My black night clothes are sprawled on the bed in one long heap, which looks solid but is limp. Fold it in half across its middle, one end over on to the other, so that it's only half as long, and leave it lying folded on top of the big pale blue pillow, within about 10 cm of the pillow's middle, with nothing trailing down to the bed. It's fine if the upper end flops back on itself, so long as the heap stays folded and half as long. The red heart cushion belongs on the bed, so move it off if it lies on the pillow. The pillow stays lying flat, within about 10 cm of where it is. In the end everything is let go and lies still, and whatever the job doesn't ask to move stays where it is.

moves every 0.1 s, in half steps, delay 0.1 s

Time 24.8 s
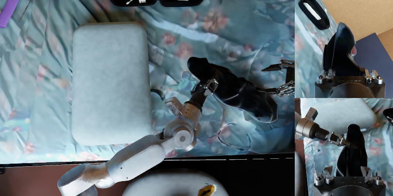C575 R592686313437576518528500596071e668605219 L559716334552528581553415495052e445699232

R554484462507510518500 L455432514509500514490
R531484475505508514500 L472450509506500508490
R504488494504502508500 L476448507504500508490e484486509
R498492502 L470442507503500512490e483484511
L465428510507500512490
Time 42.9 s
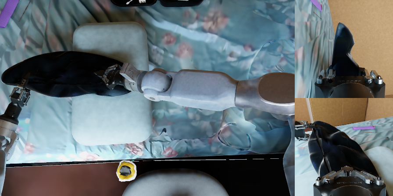C575 R445721337422553535541500591000e584641289 L384728335530506595519402500051e401658212

L506488500500502504490
L506488500500502506490
L506490500500500506490e495492486
L506490500500500506490e495492484
L506488500500500506490
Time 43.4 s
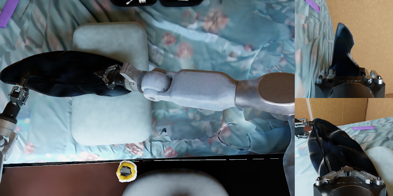C575 R445721337422553535541500591000e584641289 L384726335530508595524403500051e399655210

L508488500500502506490
L510488500502502506490
L508488500500500508490
L510488500500500508490
L512488501500502506490
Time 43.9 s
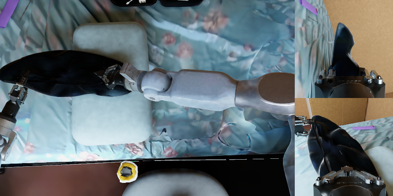C575 R445722337422553535541500591000e584641289 L385722335529510595531405501051e398651207

L510490500500502506490
L510490500
L510490500500500506490
L510490500500500506490
L512490499500502506490
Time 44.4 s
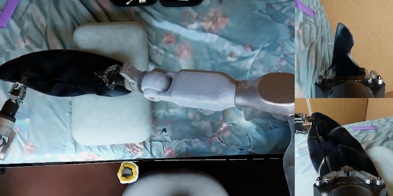C575 R445722337422553535541500591000e584641289 L386720335528512595537407501051e397647206

L510492498500502506490
L510490500500502506490
L510490500500502508490
L510488500500502508490
L510488500500500506490
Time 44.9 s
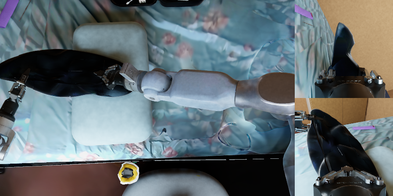C575 R445722337422553535541500591000e584641289 L386717335528514595543410501051e396644204

L510490500500500506490
L508494500
L506498500
L504500500
hold
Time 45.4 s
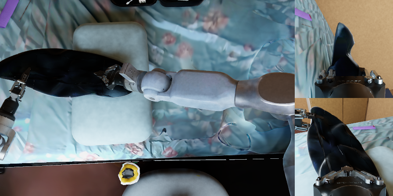C575 R445722337422553535541500591000e584641289 L387716335527515595545411501051e395641203

hold
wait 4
L514486499499500514490
L526472499499502530490
L536460500498502534490
L538458502498502534490
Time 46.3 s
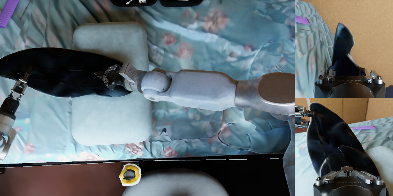C575 R445722337422553535541500591000e584641289 L390711335524521595561421502051e394634201

L546460502498502534490
L550464502499502532490
L552464502499502532490
L552466502498502534490
L554472500500504534490
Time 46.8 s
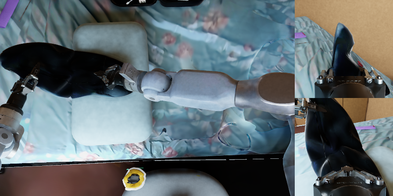C575 R445722337422553535541500591000e584641289 L400701336515530594585448503050e394623196

L554480500501504532490
L552484500499502532490
L554484500498504534490
L556488501498504534490
L552492500499502532490
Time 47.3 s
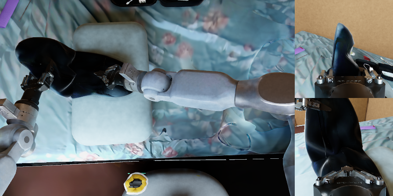C575 R445722337422553535541500591000e585641289 L412695336506534594598479501050e394621195

L556496501499504532490
L556502501499504532490
R520480491 L552506500497502530490
R543462482 L548506500497502528490
R539462482 L534504500499502520490
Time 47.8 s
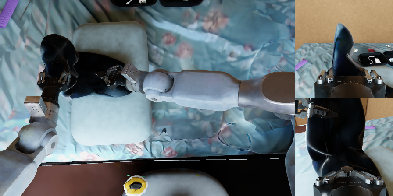C575 R450719336423553535541500591000e589639289 L424694337499536593600507498050e394626197

R533462475 L528506501499500518490
R543460470 L528510501497500524490
R543462476 L530510501497502520490
R543464472 L526510501499500520490
R549464468 L524514501499500524490
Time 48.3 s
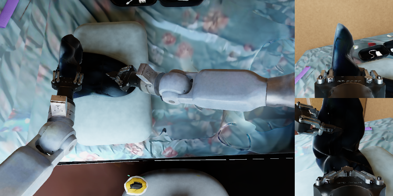C575 R461710330422553535541500591000e603632288 L431694337493535593596527497050e394634201

R553464472 L532518501497502520490
R551466470e563482483 L526516501497500522490e507552514
R557470471e567484479 L526516501499500524490e509556514
R553468472 L526516499499500520490
R555468474500502502500 L526520499497500522490
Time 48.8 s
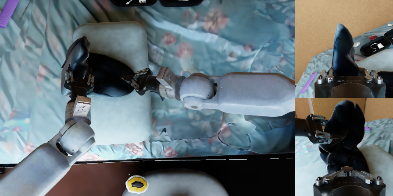C575 R476702325423553535541500591000e619626283 L440697338487534593588547495050e396645206

R561472475500504500500 L526522501497500524490
R559480475 L524524501497500520490
R557480475500504498500 L520524503499500522490
R565484479500506498500 L518526503499500524490
R561484477500504498500 L520528501497500522490
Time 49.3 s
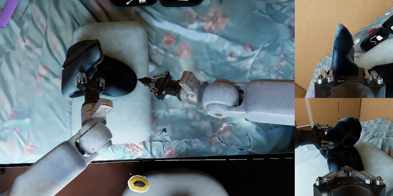C575 R492696320424553539546500589000e633621275 L448701338481532593576565493050e400656211

R563486479498506498500 L518526503497500522490
R563484479498506498500 L520526503497500524490
R559486481500504498500 L516524503497500522490
R535490488 L508516502497500512490
R529494487500502500500 L500508502e499490520
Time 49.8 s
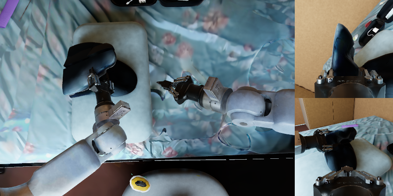C575 R507693317427554542550500587000e646618265 L454706338476530592563577491050e404663217

R531494489 L494502502e495482520
R531494489500504500500 L494500502
R522494491 L492500502
R518496491 L494502502
R516496495498500498500 L494502502
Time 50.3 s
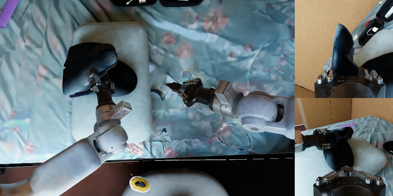C575 R513692315428554544552500586000e651618260 L453706338476530592562578491050e404662219

R512496495 L496502500e497482518
R510496496 Le495480520
R510498496500502500500
R512498497
R508498494
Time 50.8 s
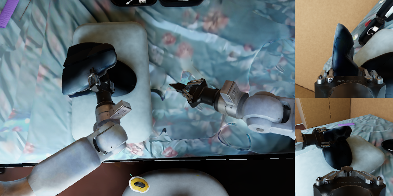C575 R516691315429555544553500585000e653617257 L453706338476530592562578491050e403659221

R506498496
Le499488514
Le499488512
hold
hold
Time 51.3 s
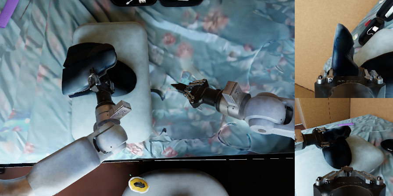C575 R517691314429555544553500585000e654617256 L453706338476530592562578491050e403658221

hold
hold
hold
hold
hold
L504504500500500504490
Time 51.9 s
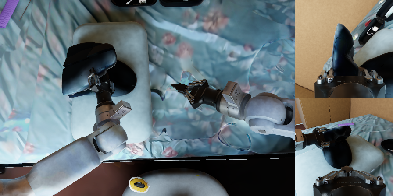C575 R517691314429555544553500585000e654617256 L453706338475530592562578491050e403659222

L506508502500500508490
L510510502500500510490
L508510500500500510490
L510510500500502510490e507496524
L510510500500502510490e507492528
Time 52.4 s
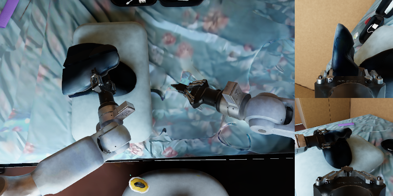C575 R517691314429555544553500585000e654617256 L454708338473528592555583491050e405660225

L510510502500502510490
L512512503500502510490
L512514501498500510490
L512514501498500510490e511500527
L512516501498502510490e509490532
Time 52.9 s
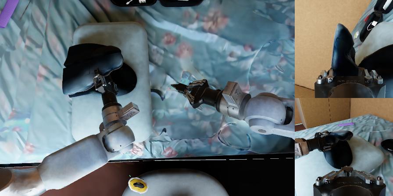C575 R517691314429555544553500585000e654617256 L456709339470525592546588492050e407660230

L512516501498502510490
L514518499498502508490
L500500500500500500490
L500500500500500500490
hold
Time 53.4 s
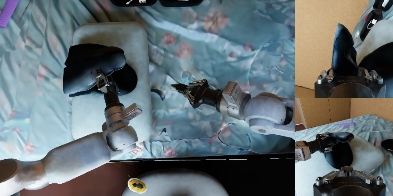C575 R517691314429555544553500585000e654617256 L456710339469523592543590492050e408658234

L504504500
L504504500
L504504498
R500500500500500500520 L504506498
R500500500500500500520 L504508498
R500500500500500500536 L502508498
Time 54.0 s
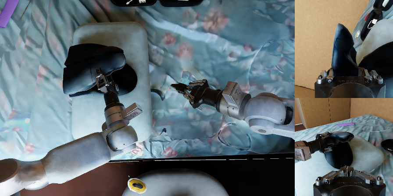C575 R517691314429555544553500585014e654617256 L457710339469522592542590492050e408658235

R500500500500500500525 L500510498
R500500500500500500536 L500510498498500500514e503490514
R500500500500500500525 L500512498498500500514e503488516
R500500500500500500536 L509506478498502498517
R500500500500500500524 L512498458498504496509
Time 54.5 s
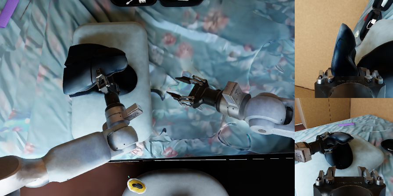C575 R517691314429555544553500585070e654617256 L458711337470523593543590491065e407657235

R500500500500500500535 L519492441498504494500
R500500500500500500524 L521488435498504494500
R500500500500500500516 L525488433496506494500
R500500500500500500505 L521486435496506494500
L509476440498508490505
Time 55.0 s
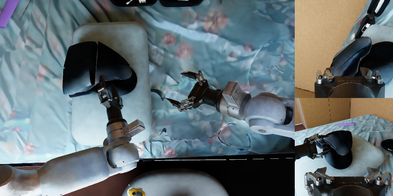C575 R517691314429555544553500585099e654617256 L462708321476527593548587487068e402651226

L494466446499510486505
L472456461497510482515
L461446474497510478512
L457442482501508482508
L472462489502504490500
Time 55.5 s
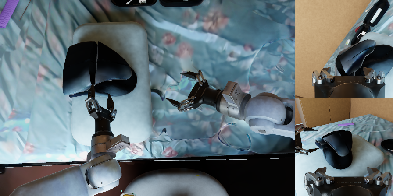C575 R517691314429555544553500585099e654617256 L455699314489532594559579481083e396637211

L478470493500502490512
L480472491499504488512
L474466493500504492509
L482472495502504494500
L484476497502502494500
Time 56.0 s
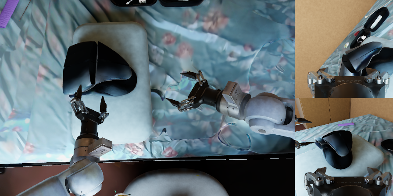C575 R517691314429555544553500585099e654617256 L450694312495533594564573478094e394626197

L488482497500502494500
L490482498
L490484498502500498500
L492486500502502496500
L492486500
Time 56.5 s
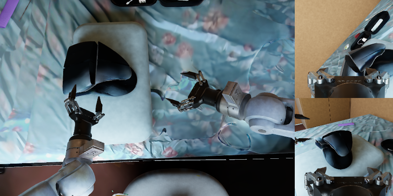C575 R517691314429555544553500585099e654617256 L448691311498533594567570476094e394622191

L490486500500500498500
L494490500
L498492500
L500494500
L500494502
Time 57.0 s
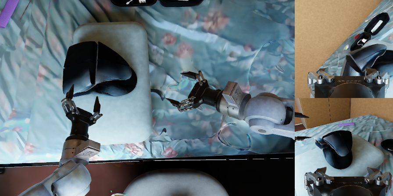C575 R517691314429555544553500585099e654617256 L447690310498534594567570476094e395620188

L500496502
L500496502
hold
hold
hold
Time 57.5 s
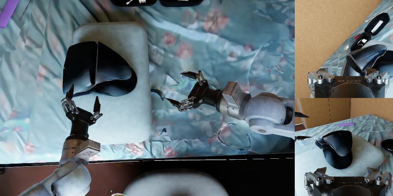C575 R517691314429555544553500585099e654617256 L447689311498534594567570476094e395620188

hold
hold
hold
hold
hold
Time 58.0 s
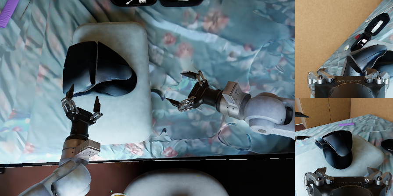C575 R517691314429555544553500585099e654617256 L447689311498534594567570476094e395620188

done
